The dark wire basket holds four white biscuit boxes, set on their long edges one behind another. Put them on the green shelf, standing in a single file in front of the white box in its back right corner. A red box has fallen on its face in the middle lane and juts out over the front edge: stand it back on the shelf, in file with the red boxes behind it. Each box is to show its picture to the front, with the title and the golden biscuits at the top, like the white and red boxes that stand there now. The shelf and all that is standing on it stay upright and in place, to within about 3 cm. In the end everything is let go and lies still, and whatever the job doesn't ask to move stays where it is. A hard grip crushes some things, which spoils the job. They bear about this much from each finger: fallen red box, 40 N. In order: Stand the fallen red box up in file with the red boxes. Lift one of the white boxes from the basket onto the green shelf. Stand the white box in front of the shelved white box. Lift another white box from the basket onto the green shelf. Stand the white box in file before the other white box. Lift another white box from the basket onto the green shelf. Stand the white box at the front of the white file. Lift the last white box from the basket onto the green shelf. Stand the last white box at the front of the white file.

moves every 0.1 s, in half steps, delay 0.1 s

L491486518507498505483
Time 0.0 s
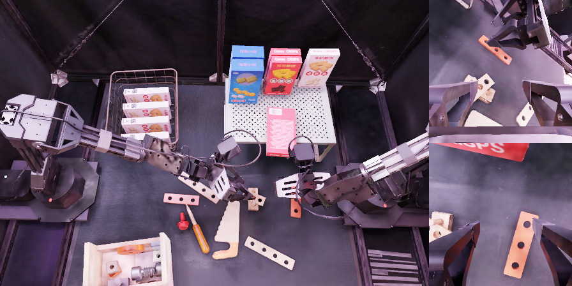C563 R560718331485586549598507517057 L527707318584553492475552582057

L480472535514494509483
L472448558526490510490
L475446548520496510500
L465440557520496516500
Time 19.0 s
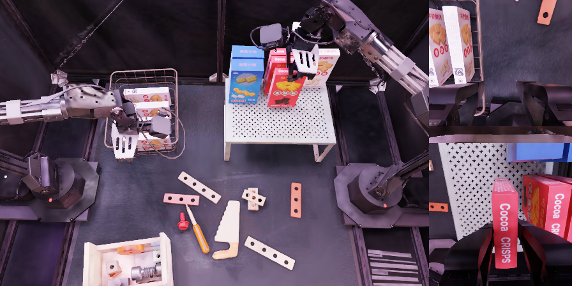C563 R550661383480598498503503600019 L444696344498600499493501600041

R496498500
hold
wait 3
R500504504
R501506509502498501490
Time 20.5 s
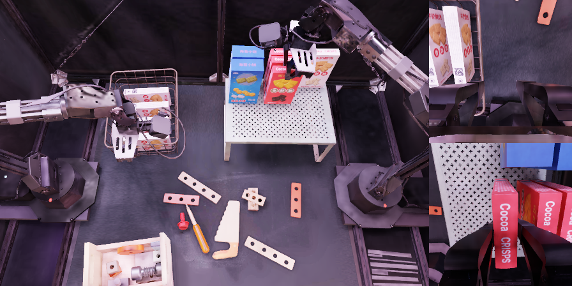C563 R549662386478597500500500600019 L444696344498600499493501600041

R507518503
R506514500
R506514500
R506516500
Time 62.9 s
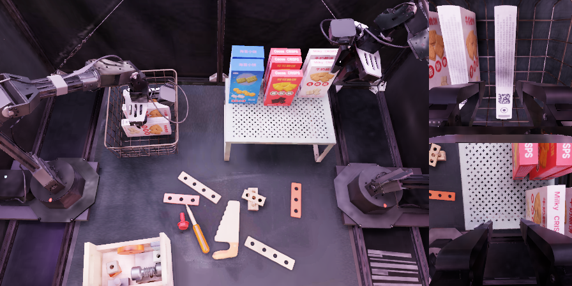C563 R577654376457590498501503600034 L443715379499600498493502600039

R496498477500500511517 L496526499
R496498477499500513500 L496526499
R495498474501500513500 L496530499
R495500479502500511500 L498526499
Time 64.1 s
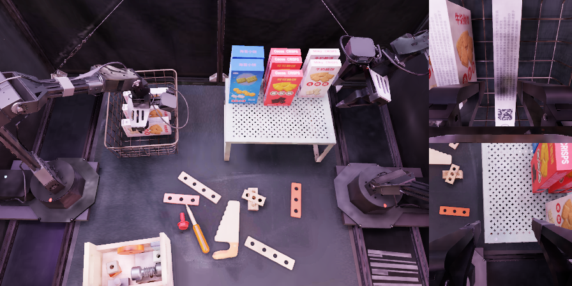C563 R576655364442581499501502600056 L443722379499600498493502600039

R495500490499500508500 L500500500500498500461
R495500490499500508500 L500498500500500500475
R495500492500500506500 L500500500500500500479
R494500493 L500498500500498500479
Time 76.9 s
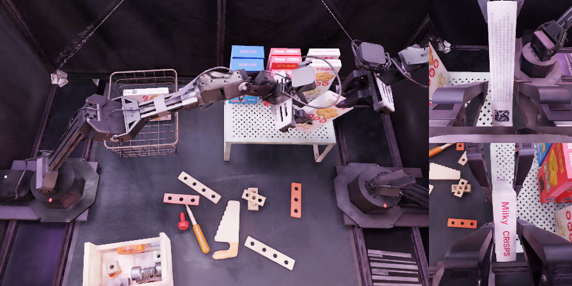C563 R574653358433574500502503600020 L566668356586551498502501600031

L500508500
L477494500499500502508
L454480498499500502508
L429466501499500502505
L416460507499498504500
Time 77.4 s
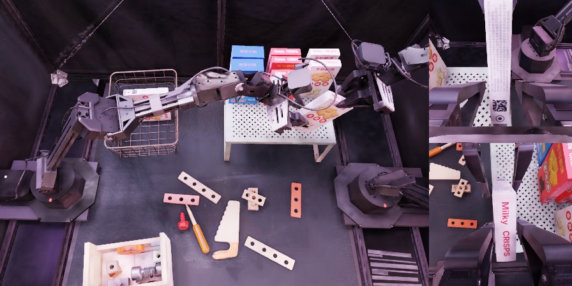C563 R574653358433574500502503600020 L560667355585553497503501600038

L412470512497498507500
L411492514498498512500
L410510513499498519500
L410522511499498521500
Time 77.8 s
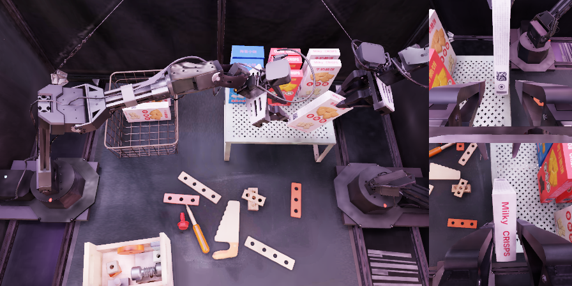C563 R574653358433574500502503600020 L548664356582557498502501600039

L437520508498498516500
L437522513498498516500
L427528511499498521500
L416532513499496525500
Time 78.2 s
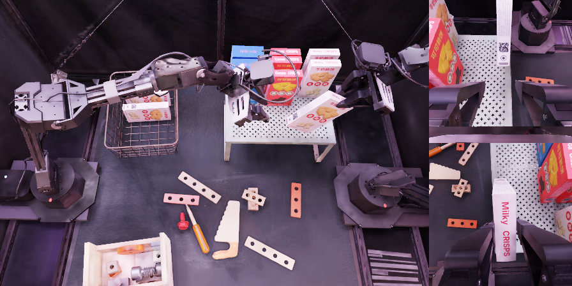C563 R574653358433574500502502600020 L534667357575566498502502600039

L438524511500498517500
L436524510498498516500
L426532510497496520500
L414534512497496525500
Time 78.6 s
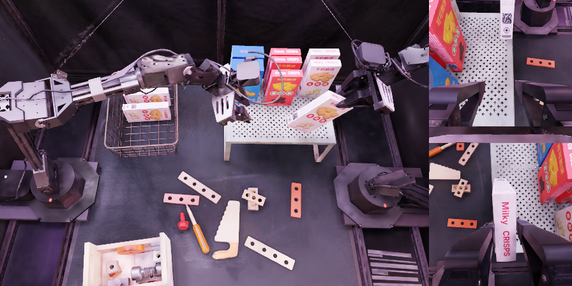C563 R574653358433574500502502600020 L523670358568573498501502600039

L436528510497498518500
L437530508497498518500
L426534508498498523500
L414538512499496525500
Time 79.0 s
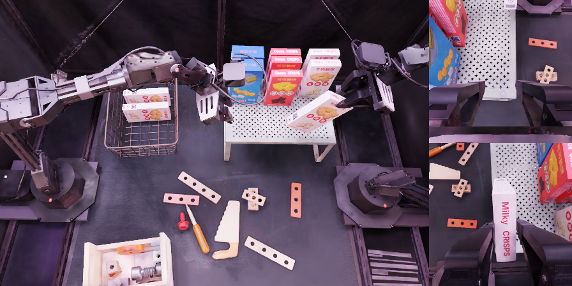C563 R574653358433574500502502600020 L512673360560580498500502600039

L438532511499496519500
L437532508497498518500
L427538507497498525500
L414538512498496527500
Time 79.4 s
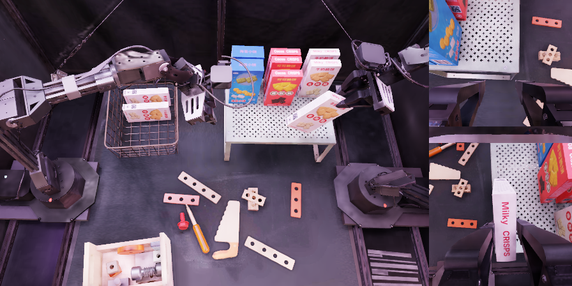C563 R574653358433574500502503600020 L502676361553585499499502600039

L434532509497496520500
L435534508497496520500
L424540508496498522500
L413540510496498526500
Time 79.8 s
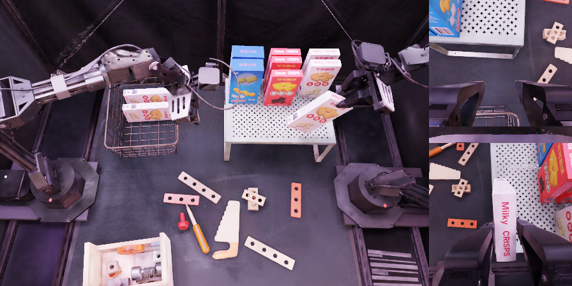C563 R574653358433574500502503600020 L489680362543590499497502600039

L437532508499498521500
L435534508499498521500
L425540506498498523500
L411542509496496526500
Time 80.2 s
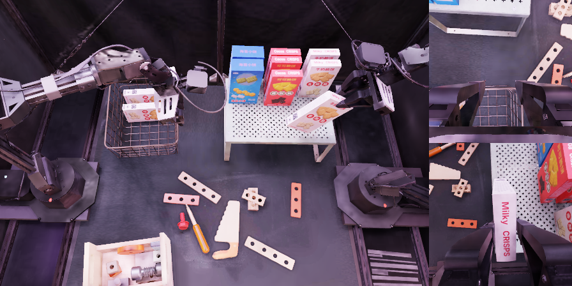C563 R574653358433574500502503600020 L478684364533594500497501600039

L435536508496496522500
L433536507496498522500
L423540505497498525500
L412542507496498526500
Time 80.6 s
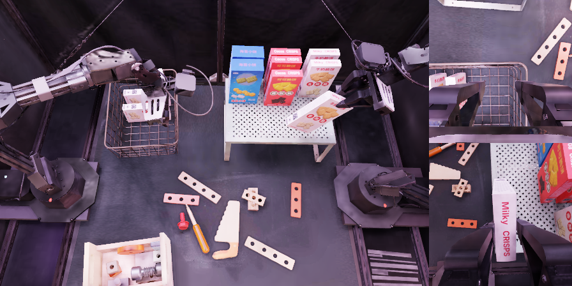C563 R574653358433574500502503600020 L468687365524597500495501600039

L434534505496498522500
L437534504496498522500
L435536501496498522500
L435534503496498522500
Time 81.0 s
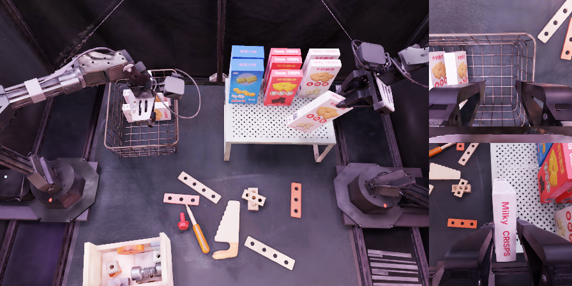C563 R574653358433574500502503600020 L457690366514599500494501600039

L441532503495498519500
L452530501496498516500
L460528500496498516500
L464526499495498513500
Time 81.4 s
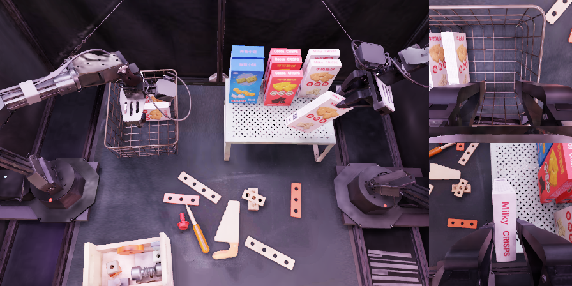C563 R574653358433574500502503600020 L449692367507600500493500600039

L467524498495498513500
L468522499495498513500
L469524497495500513500
L471522498496500511500
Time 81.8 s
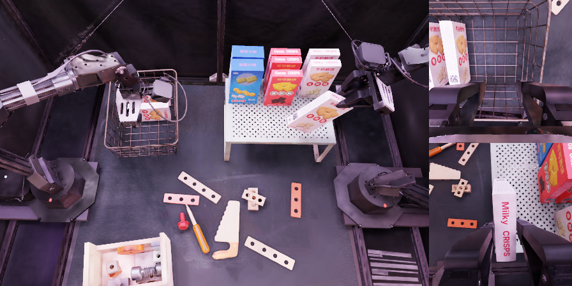C563 R574653358433574500502503600020 L446693368504600500493500600039

L471522498496498511500
L477520498496498511500
L482520495495498509500
L487518495495498507500
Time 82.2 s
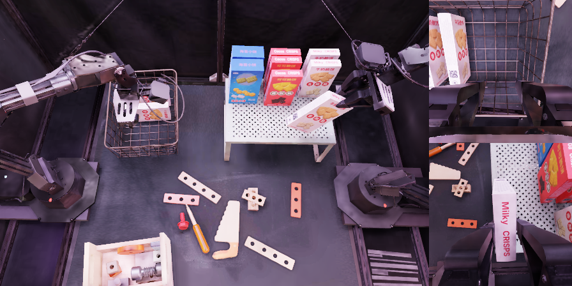C563 R574653358433574500502503600020 L443694368502600500493500600039

L487518495495498509500
L489518496495500507500
L487518495495500507500
L491516496495498507500
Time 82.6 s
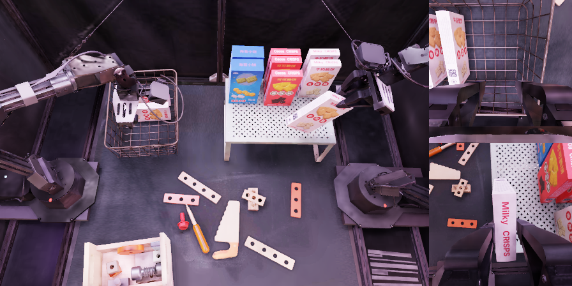C563 R574653358433574500502503600020 L442695367501600499493501600039

L494512498
L498506499
hold
hold
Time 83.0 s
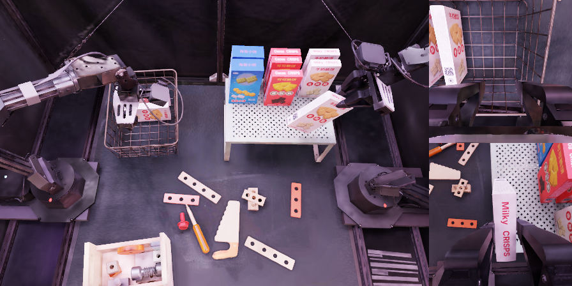C563 R574653358433574500502503600020 L442696367499600498493502600039

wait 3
R502504511499500485490
R505506521499498470490
R502506529498496459490
R503504531502496456490
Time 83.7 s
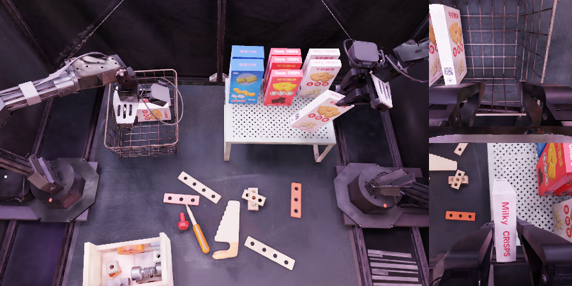C563 R575654361442581499503504600020 L442696367499600498493502600039

R504504534502498456490
R506502534504498456490
R504500523502500471490
R504496523504500478490
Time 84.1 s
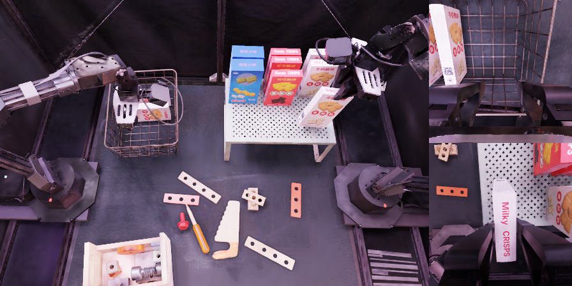C563 R576657366465594497502504600020 L442696367499600498493502600039

R504496529504500478490
R503498525503498480490
R503498525503498486490
R505498527503500493490
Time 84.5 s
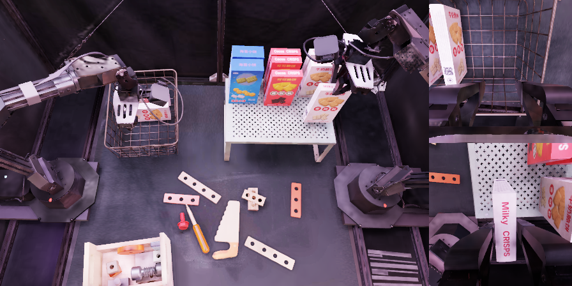C563 R576658370478598497502504600020 L442696367499600498493502600039

R503496525
R505496527
R504496529
R505496527
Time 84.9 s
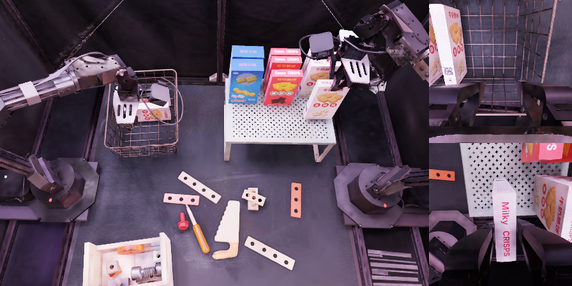C563 R576659374480598497502504600020 L442696367499600498493502600039

R505494527
R503496527
R503496527
R503494520
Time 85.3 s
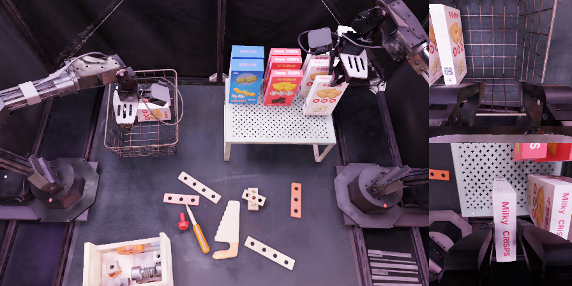C563 R577660378480598497502504600020 L442696367499600498493502600039

R504494519
R502494518
R502496518
R502496518
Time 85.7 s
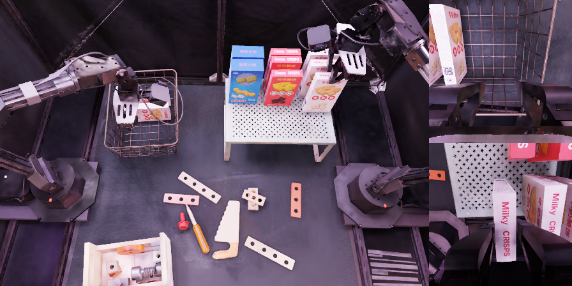C563 R577661381480598497502504600020 L442696367499600498493502600039

R503496516
R503494514
R503498510
R503498508
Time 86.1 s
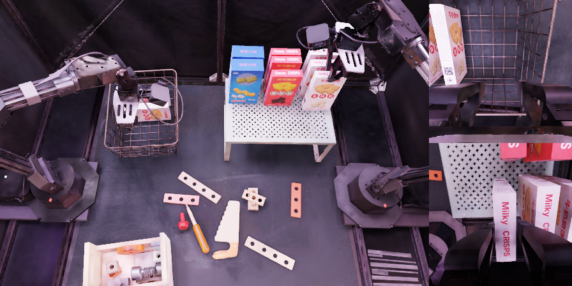C563 R577661383480598497502504600020 L442696367499600498493502600039

R502500507
R502502505
R503504503
R504506501
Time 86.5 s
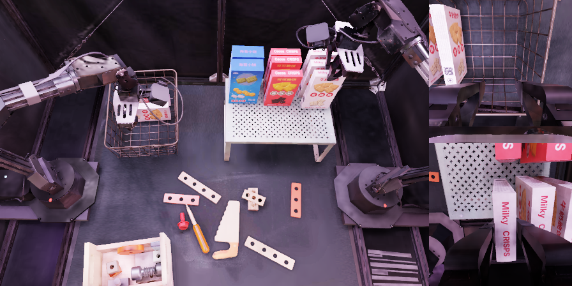C563 R577662384480598498502503600020 L442696367499600498493502600039

R504508501
R504506501
R504506500
R504506500
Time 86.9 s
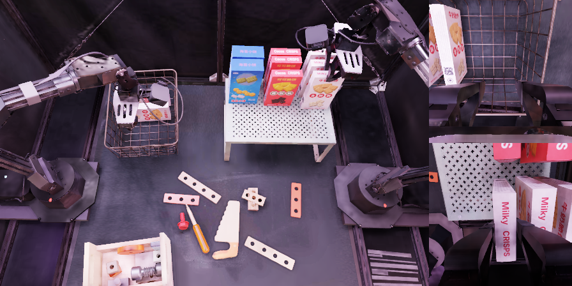C563 R577663384480598498502503600020 L442696367499600498493502600039

R504508501
R504508500
R504508500
R504506501
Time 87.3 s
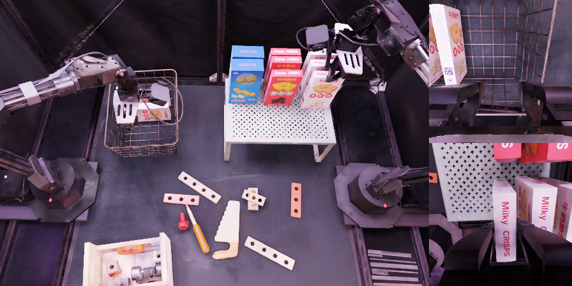C563 R577663384479598499502502600020 L442696367499600498493502600039

R504508501
R504506501
R504506501
R504506501
R504508501
R504508501
R504506501
R504506501
R504506500
R504506500
R504508501
R504506500499500497514 L500504511
R503506497499500497510 L500506522
R504506495499500497508 L500508523
L500508528
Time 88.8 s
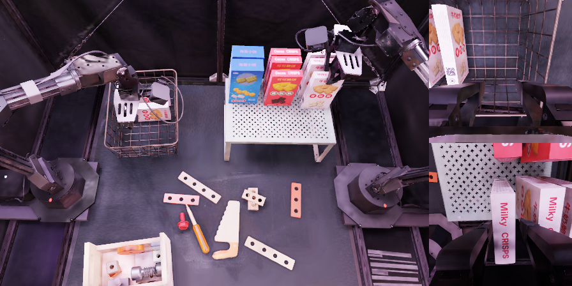C563 R577665384480598498502503600029 L441697370498600497492502600039

R503496499 L501508530
R502494501 L501508526
R503484499 L501508526
R501472498 L502508529
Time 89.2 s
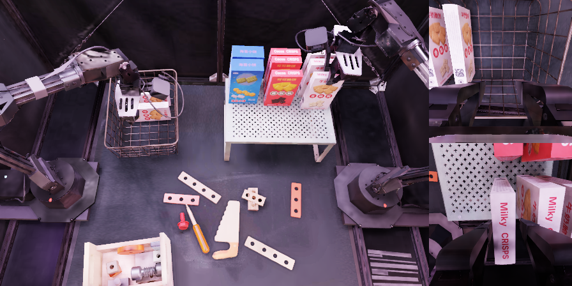C563 R577665384480598497502503600029 L442698374498600497492502600039

R500470500 L502506524
R499468502 L499506525
R499466502 L500508528
R499470504 L499508525
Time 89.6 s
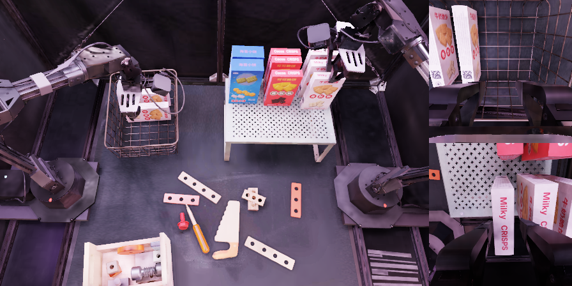C563 R578661384480598497502503600029 L442699378498600497492503600039

R499472497503502503500 L501508526
R497470490502502507500 L500508528
R495472490502500507500 L502506524
R497476484504502512500 L501506526
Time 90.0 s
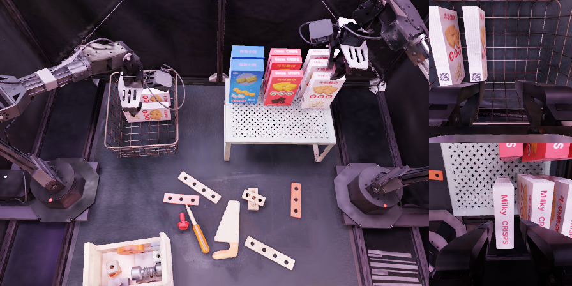C563 R577657382479598497501504600029 L442701383498600497492503600039

R498480476504502517500 L500510528
R500486478503502516500 L500508523
R501492475501502515500 L500512523
R498494471500500517500 L501514526
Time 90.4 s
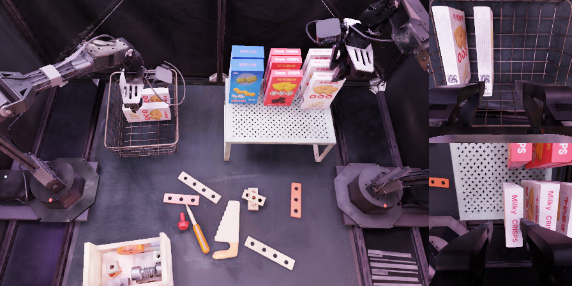C563 R577655379472596498502503600029 L442702386498600497492503600039

R498494476501500513500 L500512522
R500494477503500514500 L499516521
R498496471502500518500 L500518522
R500496478501502515500 L500516517
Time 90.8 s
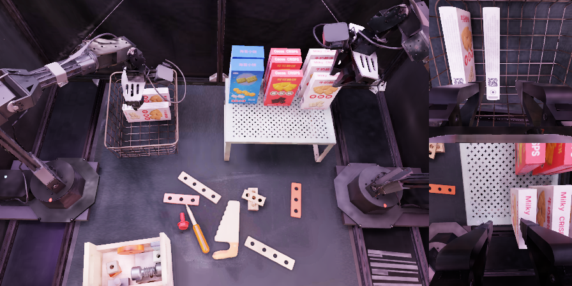C563 R576655375464593498501503600029 L442705390498600497492503600039

R498496478501502515528 L501518515
R497498473501500515528 L501524515
R498498478501500513517 L500520511
R497500480501500513500 L499520508
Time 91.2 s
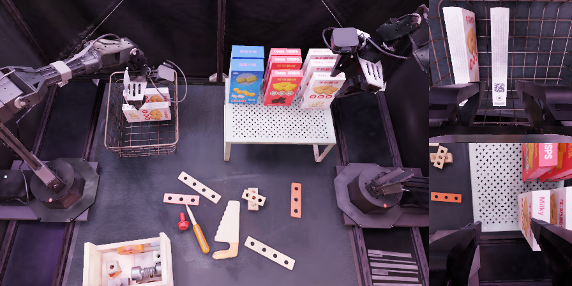C563 R576654370456590499501502600055 L442708392498600497492503600039

R498500478501500515500 L498524506
R498500478499500515500 L497524503
R497498480499500515500 L494526500
R498500482499502513500 L493526497
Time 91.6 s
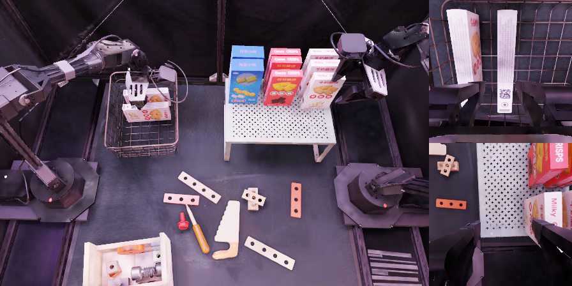C563 R576655366449586499501502600056 L443711394499600498492502600039

R498500482500500511500 L494526493
R497502484500500511500 L494526493
R497502486500500511500 L492522493
R496500488498500510500 L492520493
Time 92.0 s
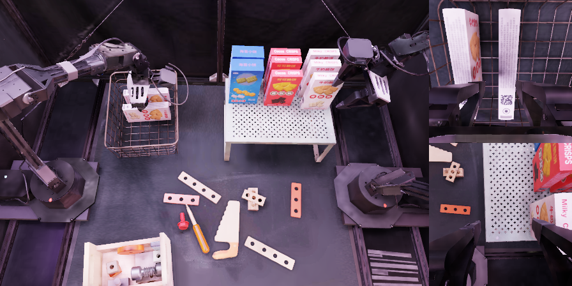C563 R576655362443582499501502600056 L443715395499600498492501600039

R497500490499500508500 L494522493
R497500490499502508500 L492522493
R497500490500502506500 L492518493
R498500493500500506500 L492516493
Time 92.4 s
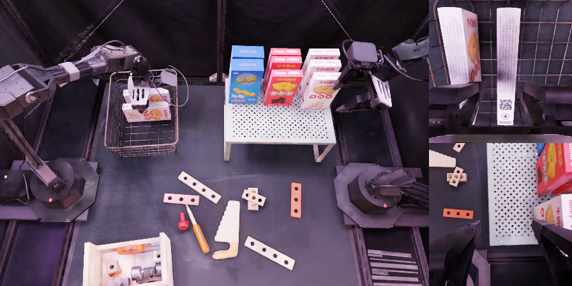C563 R575655360440580499501502600056 L443717395499600498492502600039

R498500495 L492514493
R500502496498500506500 L494514493
R498500495500500506500 L492514493
R498500493500500506500 L492516493
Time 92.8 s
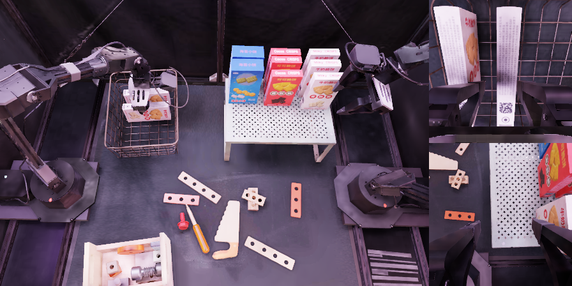C563 R575655359437578499501502600056 L443719395499600498492502600039

R497500492500500506500 L491516490
R498502495498502506500 L492516493
R498502495498502506500 L492516493
R498502495498500506500 L492516493
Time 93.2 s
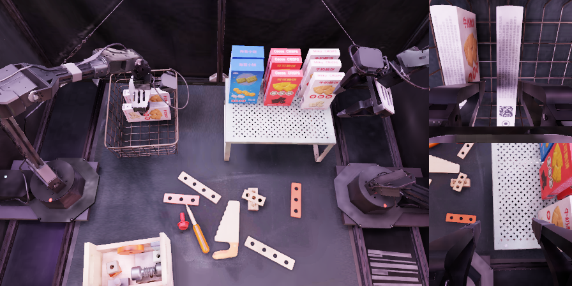C563 R575655357435576500501501600056 L443720395499600498492502600039

R498500495500500506500 L492514493
R497500497 L492512493
L492510493
L492508493
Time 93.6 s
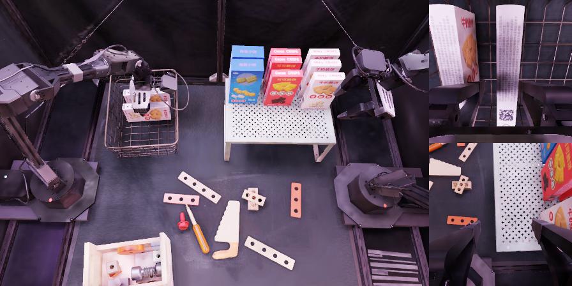C563 R575655356434575500501501600056 L443722395499600498492502600039

L490506492
L490506492
L492506493499502502461
L496502494500500500461
L497500497500500500475
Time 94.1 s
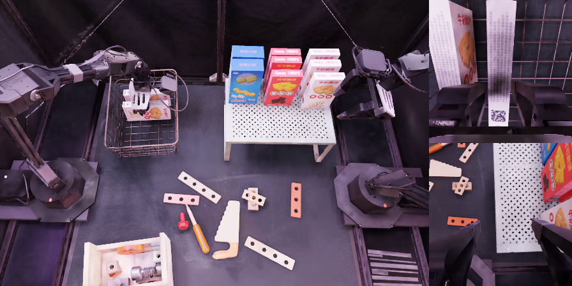C563 R575655356433574500501501600056 L442722394499600498493502600023

L498500495500500500479
L497500497500500500479
L499500497500500500479
hold
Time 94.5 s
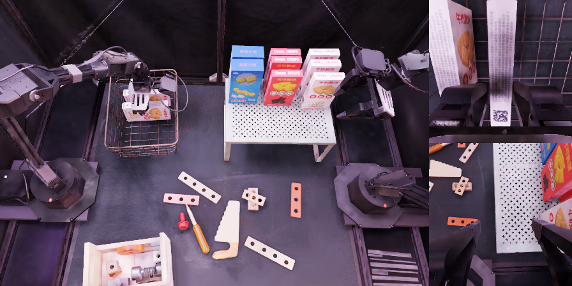C563 R575655356433574500501502600056 L442723394499600498493502600021

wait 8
L504474501
L507448503
L508408507
L511378511
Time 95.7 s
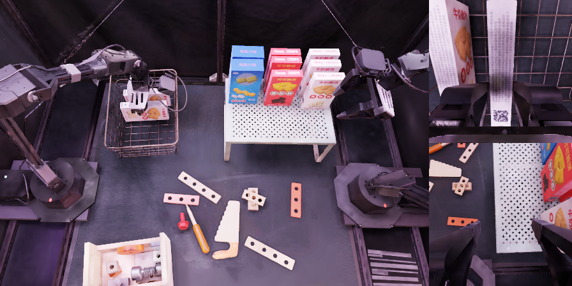C563 R575655357433574500501502600056 L441719393497600496493504600021

L514362509504500495490
L512358507504500495490
L526360495504500491490
L537362482504500484490
